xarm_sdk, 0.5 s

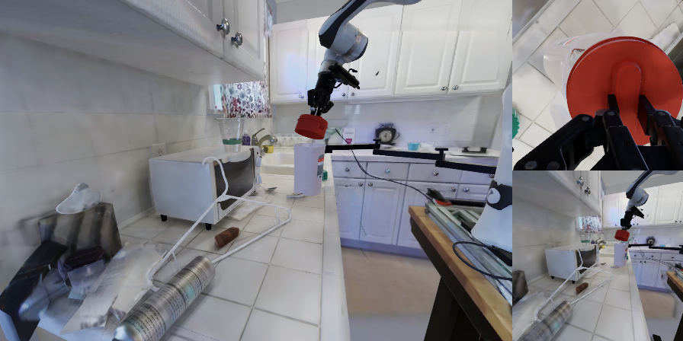R 475 -306 317, 23 36 -90, 64 65 42, 25. Camera 420 592 309, 32 -92 -24, -95 -32 -2
arm.set_servo_cartesian([474.6, -305.5, 317.1, 154.9, -4.4, 137.5])
arm.set_gripper_position(242)

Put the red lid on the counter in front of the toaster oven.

arm.set_servo_cartesian([472.4, -296.4, 321.4, 156.5, -4.7, 136.6])
arm.set_gripper_position(0)
